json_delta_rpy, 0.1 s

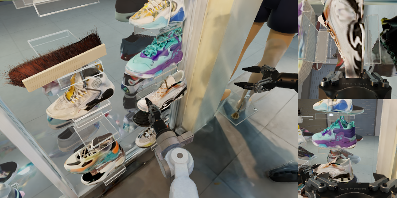R 418 -324 748, 92 28 -28, 29 -96 -1, 103. L 639 -74 596, 95 -30 1, 1 -1 -100, 32. Camera 212 261 1159, 55 -45 -71, -63 -78 0

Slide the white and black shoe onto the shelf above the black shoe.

{"left": {"position": {"x": 11.0, "y": -0.1, "z": -0.1}, "rotation": {"roll": 0.3, "pitch": 0.0, "yaw": 0.0}, "grip": 0.00}}
